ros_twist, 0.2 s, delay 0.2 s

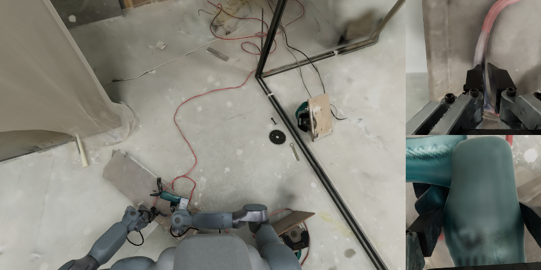R 299 141 88, 29 7 -95, -24 -96 -15, 76. L 292 278 55, 24 -28 -93, 80 -47 36, 8. Camera 78 17 1524, 45 -1 -90, -3 -100 0

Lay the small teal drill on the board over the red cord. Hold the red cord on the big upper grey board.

right_twist: {linear: {x: 0.004, y: 0.000, z: -0.001}, angular: {x: 0.00, y: 0.00, z: 0.00}}
right_gripper: {position: 0.034}
left_twist: {linear: {x: 0.000, y: 0.000, z: 0.000}, angular: {x: 0.00, y: 0.00, z: 0.00}}
left_gripper: {position: 0.000}
